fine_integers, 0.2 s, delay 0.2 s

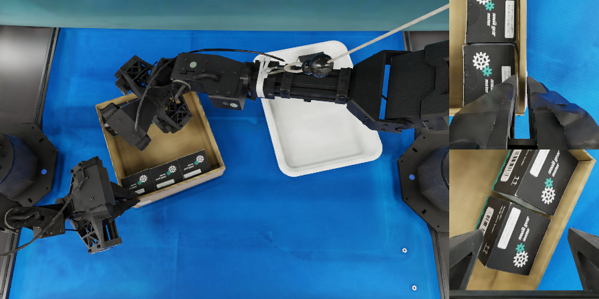R 134 179 78, 10 54 -84, 55 67 50, 70. L -61 175 77, 24 -60 -76, -94 -35 -1, 6. Camera -137 -4 687, 28 1 -96, 3 -100 -1
13363,17915,7829,-9024,-28037,-8761,6972,-6070,17511,7747,21626,-15037,8096,638

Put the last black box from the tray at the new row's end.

12535,12882,12589,-9704,-27041,-8130,6969,-6085,17484,7770,21614,-15046,8104,178
